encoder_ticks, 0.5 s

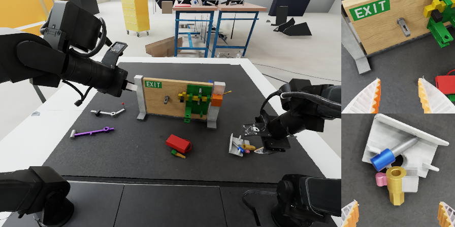R joints -6 62 31 -40 -11 -101, 219 -288 81, 35 13 -93, 94 1 35, 63. L joints -30 55 52 -35 0 0, 265 125 263, 67 -41 -62, -52 -85 0, 29. Camera -123 -2 487, 76 2 -65, 2 -100 0
1982,2757,2397,1592,1920,901,63,1707,2675,2636,1655,2045,2053,29

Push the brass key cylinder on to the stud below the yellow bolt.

1986,2787,2371,1673,1915,907,64,1709,2675,2636,1653,2048,2054,29
